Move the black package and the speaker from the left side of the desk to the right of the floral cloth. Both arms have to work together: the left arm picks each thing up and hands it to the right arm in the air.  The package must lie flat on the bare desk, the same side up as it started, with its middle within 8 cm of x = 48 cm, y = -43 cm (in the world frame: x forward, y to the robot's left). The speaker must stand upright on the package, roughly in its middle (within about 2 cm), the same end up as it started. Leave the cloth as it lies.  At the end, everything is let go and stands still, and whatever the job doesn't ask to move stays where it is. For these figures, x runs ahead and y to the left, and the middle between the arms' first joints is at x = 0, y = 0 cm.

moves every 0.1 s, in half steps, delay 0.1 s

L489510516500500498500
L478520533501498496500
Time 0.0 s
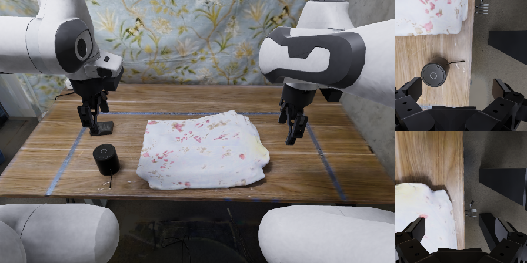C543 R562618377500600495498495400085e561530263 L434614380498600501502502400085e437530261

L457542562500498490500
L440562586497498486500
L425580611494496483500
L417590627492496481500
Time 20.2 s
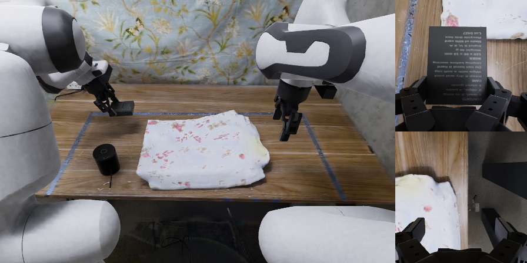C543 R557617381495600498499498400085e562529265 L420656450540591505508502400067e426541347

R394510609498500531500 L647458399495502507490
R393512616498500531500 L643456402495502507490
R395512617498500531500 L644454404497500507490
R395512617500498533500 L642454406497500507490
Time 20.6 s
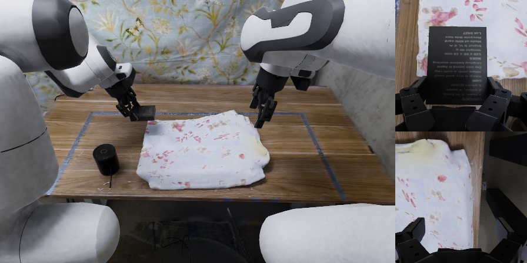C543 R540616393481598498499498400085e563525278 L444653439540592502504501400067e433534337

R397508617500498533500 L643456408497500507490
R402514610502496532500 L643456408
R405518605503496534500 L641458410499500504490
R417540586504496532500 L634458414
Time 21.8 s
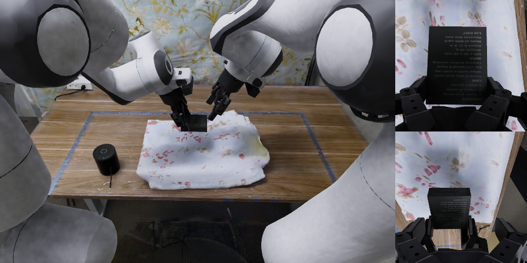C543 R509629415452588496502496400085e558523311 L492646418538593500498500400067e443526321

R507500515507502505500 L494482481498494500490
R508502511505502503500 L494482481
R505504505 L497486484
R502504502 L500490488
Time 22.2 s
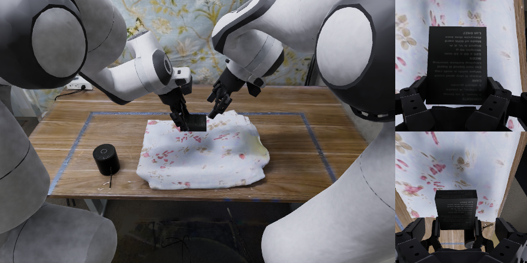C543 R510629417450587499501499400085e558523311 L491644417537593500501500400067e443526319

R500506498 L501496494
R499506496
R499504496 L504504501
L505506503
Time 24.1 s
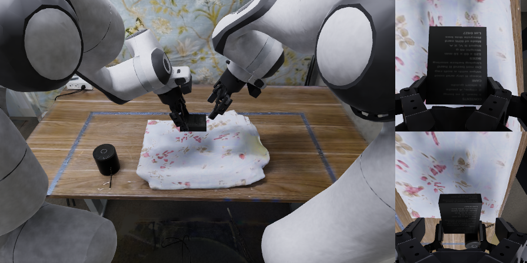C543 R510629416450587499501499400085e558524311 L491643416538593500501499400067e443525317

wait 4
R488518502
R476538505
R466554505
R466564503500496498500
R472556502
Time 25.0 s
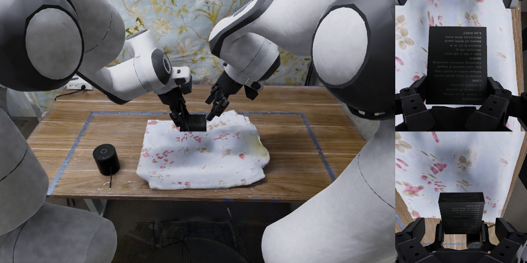C543 R507632417450587500500500400085e557524313 L491644416538593500501499400067e443525317

R478548502
R482538504
R484530503
R484526503
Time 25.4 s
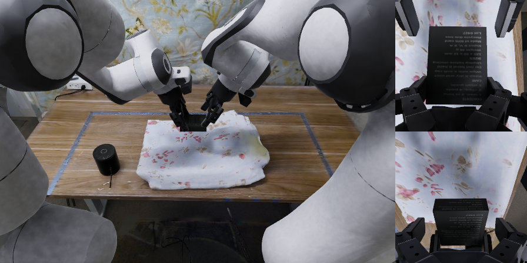C543 R504639417451587499501499400085e555525317 L491644416538593500501499400067e443525317

R486520503
R488520500
R488522500
R488524500
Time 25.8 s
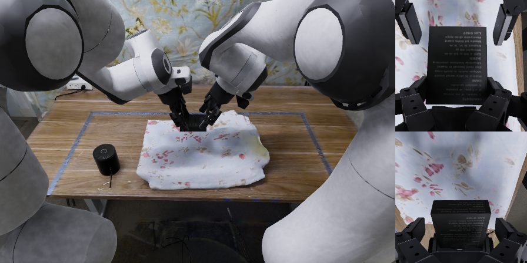C543 R503641417451587499501499400085e554525318 L491644416538593500501499400067e443525317

R490524500
R492520500
R494516499
R496512499
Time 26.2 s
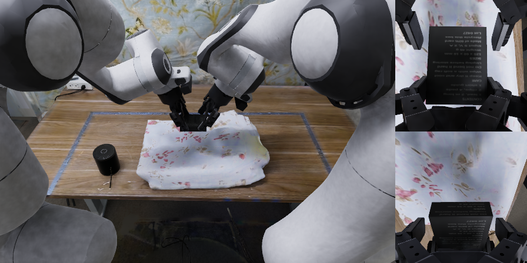C543 R502643417451587499501499400085e554526320 L491644416538593500501499400067e443525317

R496508499
R498508498
R498506500
R500504500
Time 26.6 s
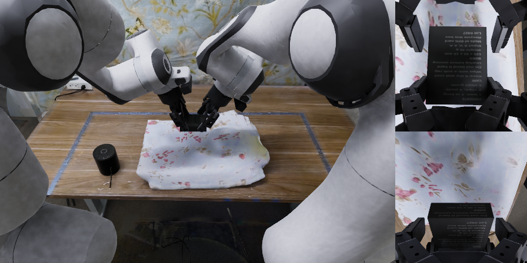C543 R501644417451587499502500400085e554526320 L491644416538593500501499400067e443525317

hold
hold
hold
hold
R500498500500502502460
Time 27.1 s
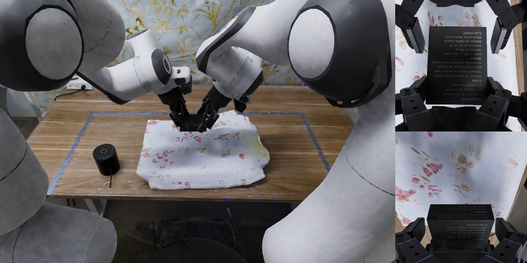C543 R501644416451587499502500400085e553526320 L491644416538593500501499400067e443525317

R500498500500502502460
R502500500500500500460
R502500500500500500460
R502500500500500500460
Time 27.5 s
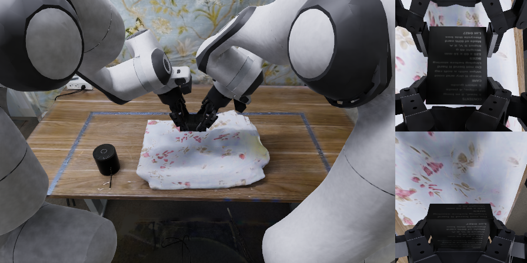C543 R501644417450587499501500400067e553526320 L491644416537593500501500400067e443526317

R502500500500500500460
R502500500500500500460
hold
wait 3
L502500498500500500518
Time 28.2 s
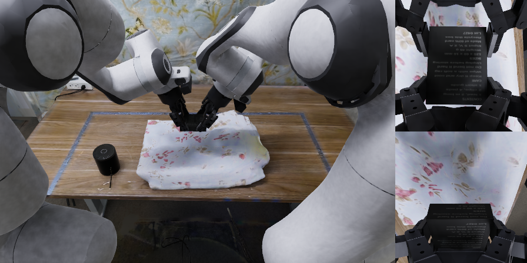C543 R501644417450587499501500400067e553526320 L491644416537593500501500400067e443526317

L502500498500500500518
L502500498500500500518
L500500498500500500512
hold
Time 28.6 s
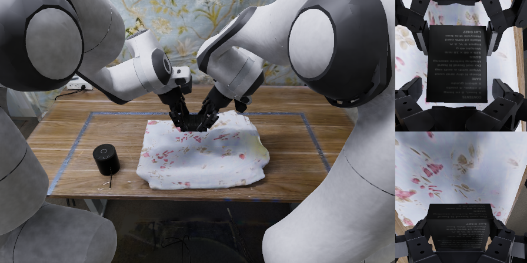C543 R502645417450587499501500400067e554526320 L491644416537593500501500400085e443526317

R494496499
R494496499
R496496499
R496496501
R496496501
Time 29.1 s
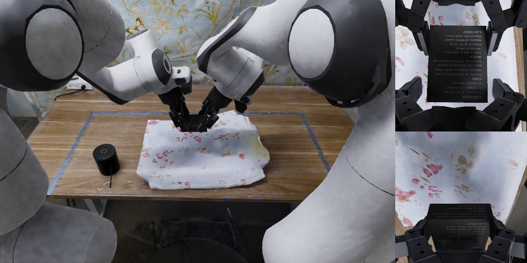C543 R502645416450587499502500400067e554526320 L491643416537593500501500400085e443525317

R498496500
R519498502 L491480498
R543500501 L483460497
R584502501 L450446494501500494500
R620506500 L419440492500500490500
R654508493 L379460486502500479500
R669508488 L354486476502498471500
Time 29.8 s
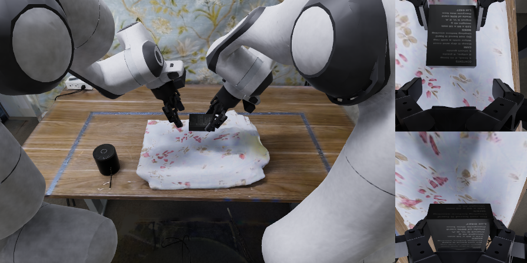C543 R512646419450587501500501400067e555526321 L485637416540592499500499400085e440524313

R676506485 L343508471501498465500
R674504481 L342520467501496463500
R669506480498496498490 L347522470501496463500
R665506481496496499490 L352518475501498463500
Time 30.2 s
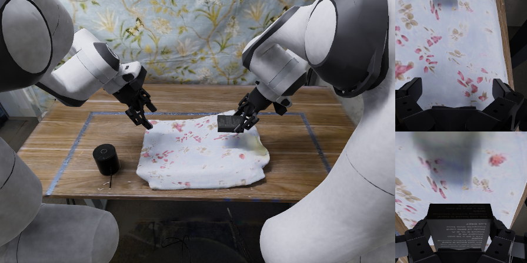C543 R538647419449586501499501400067e561526321 L460637411555583500500499400085e435523309

R664508483495494497490 L355518480501498463500
R665508489495494497490 L354524487501498463500
R667512497495494497490 L352528495501498463500
R670516502494494499490 L345532503499498464500
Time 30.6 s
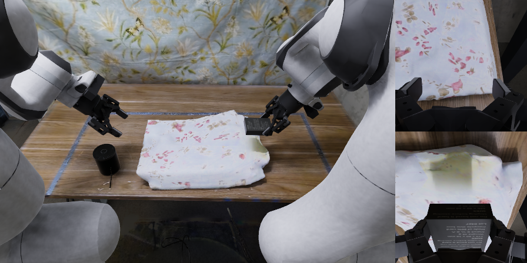C543 R562648417450586503499503400067e565526321 L437638403570571501501501400085e429524312

R672528504492494500490 L342536507499500464500
R675536506491494498490 L338540508499500464500
R662554506491494498490 L349558510498500462500
R650566504491494498490 L362576512498502462500
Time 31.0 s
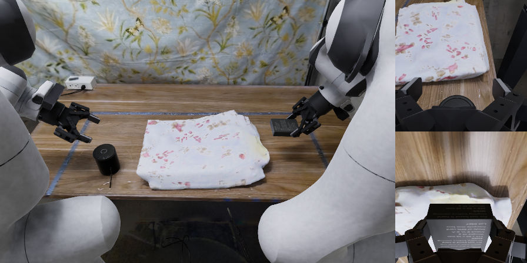C543 R587649417449586504499504400067e570529327 L415640399582556503502501400085e420530325

R621586502489492498490 L395602515497502464500
R598600503490492500490 L424622517497504466500
R566616503490494500490 L457636521498504468500
R544626505492496502490 L478640523498504470500
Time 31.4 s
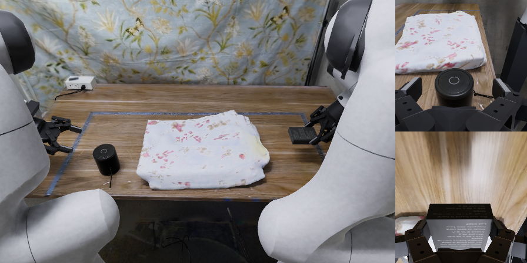C543 R604660417451587502500502400067e576535338 L399652398591541504503501400085e406543340

R526624509 L489624525497504474500
R520620510 L490604522498502478500
R516596509 L488566521499502486500
R516572509 L485536517500502492500
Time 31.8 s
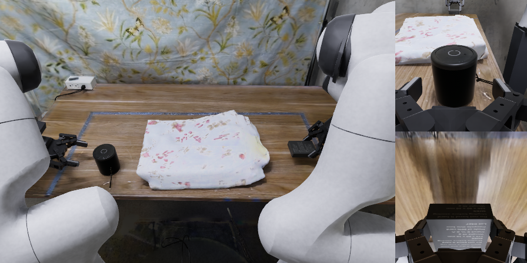C543 R607678416451587499501500400067e579543349 L399669398596528502502500400085e397558351

R516550511 L485514515
R515538511 L487504515
R514534509 L488504513
R512534508 L492508510
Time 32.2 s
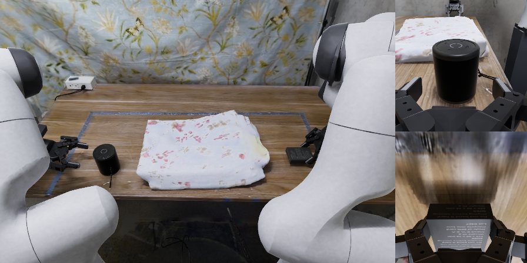C543 R608685417451587498502499400067e581548353 L398671399596526501501501400085e395562353

R511528506 L493510507
R511522506 L495510505
R512516508 L496510503
R512512508 L498508502
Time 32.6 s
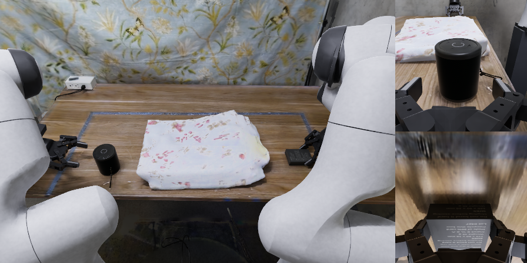C543 R608688417450587498502499400067e582549354 L398671400596526501501501400085e395563353

R511510506
R507508503
R504504501 L500496502
R502504500 L500494502
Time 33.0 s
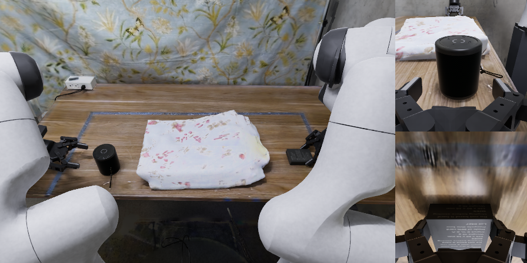C543 R609689418450587499501500400067e583551355 L397673400597526501501501400085e394565354

R500506498 L500494500
R500506498 L502496500
R500504498 L502496498
R500504498 L502496498
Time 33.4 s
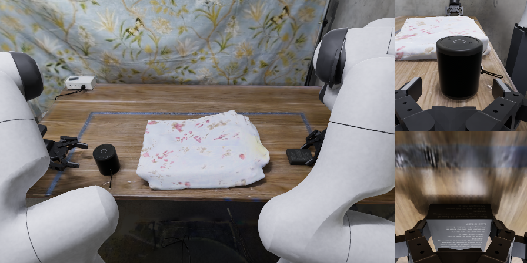C543 R609689418450587499501500400067e583551355 L397673401597526501501500400085e394565354

R500504498 L502496498
R500504498 L502496498
R500504498 L502496498
R500504498 L502496498
R500504498 L502496498
R500504498 L502498498
R500504498 L504500497
R500504498 L503500495
R500504498 L503500495
R500504498
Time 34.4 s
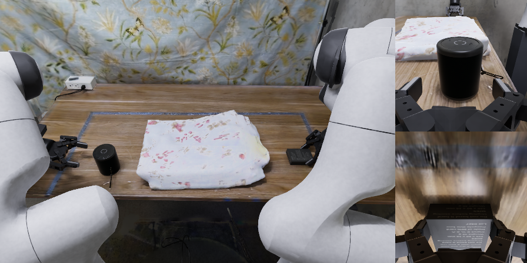C543 R609689418450587499501500400067e583551355 L397672401597526501501500400085e394564354

R500504498
R500504498
R500504498
R500504498
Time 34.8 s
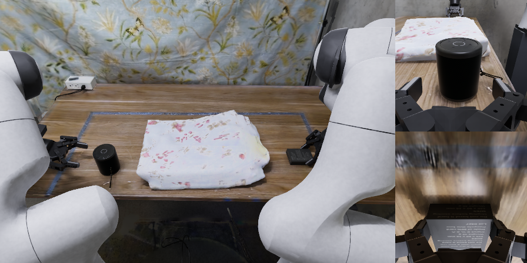C543 R609689418450587499501500400067e583551355 L398672400597525501502500400085e394564354

R500504498
R500504498
R500504498500498500518 L518512500
R500504498500498500518 L539520502
R500504498500498500518 L560524502
R500504498500500500514 L574524503
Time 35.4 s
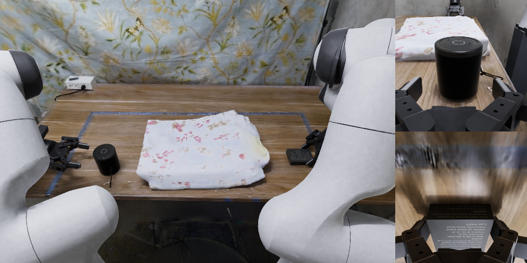C543 R609689418450587499502500400078e583551355 L400673400597526501502499400085e395564354

R505486495 L576520505
R511466492 L572514504
R521444492 L566508503
R529424492 L560506502
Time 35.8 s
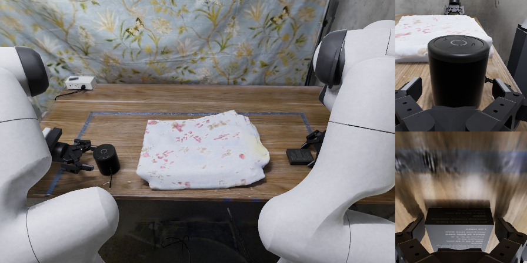C543 R610690418450587499502500400085e583551356 L410676401597525501501498400085e398562355

R522426489 L541502502
R522422487 L533502502
R519426484 L529504502505498503500
R517432482494498499500 L527504505507498503500
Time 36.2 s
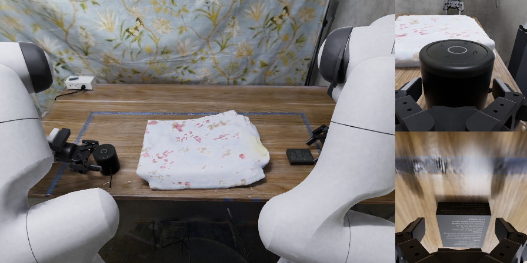C543 R614683419449586501501502400085e584549353 L417677400597525501501497400085e400560355

R515438483493500497500 L527504505506500501500
R511450484493500497500 L521504504
R507454482493502497500 L513504505
R504458481491502498500 L507504505507500503500
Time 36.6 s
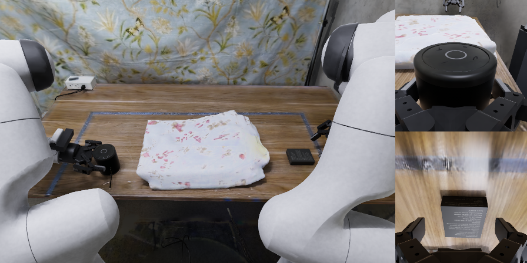C543 R617677419449586502502503400085e584547351 L420677400597525501502497400085e402559355

R506458480491502498500 L505504505507500503500
R506456480491502498500 L505504505506500501500
R509456482491502498500 L505504505
R507456482494502499500 L505504505
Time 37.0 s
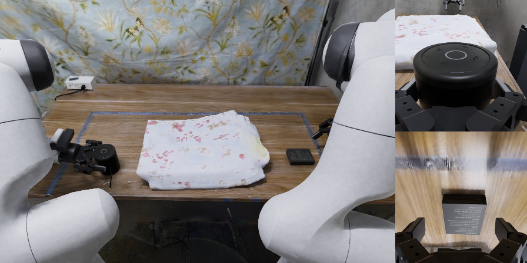C543 R618675419449586501502503400085e584547350 L420677401597526501502498400085e402559355

R504460481494502499500 L503504504
R502466479493502497500
R500472480491500498500
R498474480491500498500 L496502499
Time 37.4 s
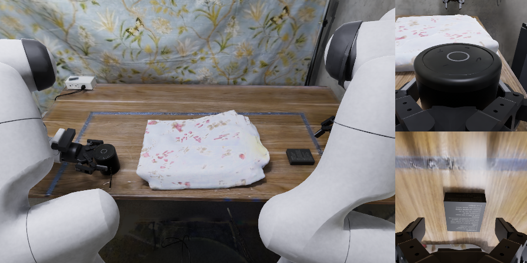C543 R619673419449586502502503400085e584546350 L421677401597526501501500400085e402559355

R496474480491502498500 L496502499
R498476482493502497500
R497476484
R495482487
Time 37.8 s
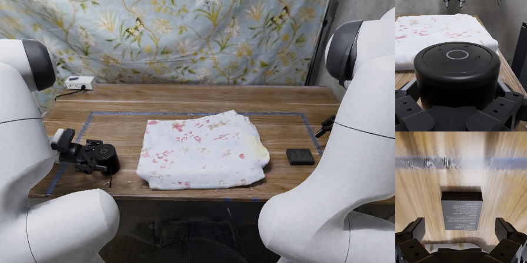C543 R619671419450586499502501400085e584545349 L421677401596526502502500400085e402559355

R494490489
R494500489
R494506491
R497508495
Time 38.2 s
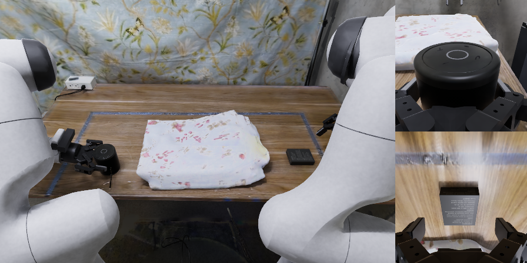C543 R619669417450586499502500400085e584544347 L421677401596526502502500400085e402559355

R500506500
R503502504
R503502505
R503502505
